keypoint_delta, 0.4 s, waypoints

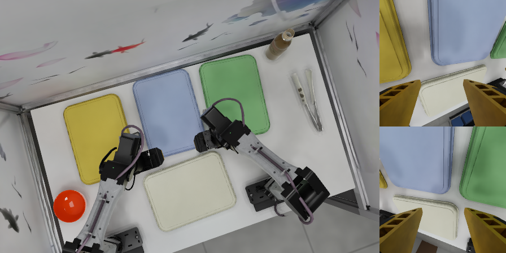R 73 1132 33, -28 95 -10, 92 30 27, 74. L -144 1130 -33, 33 94 10, 89 -35 30, 74. Camera 1212, 0 100 7, 100 0 0

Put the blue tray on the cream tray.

R449511609495495501485500498 L481515624496504495501498502
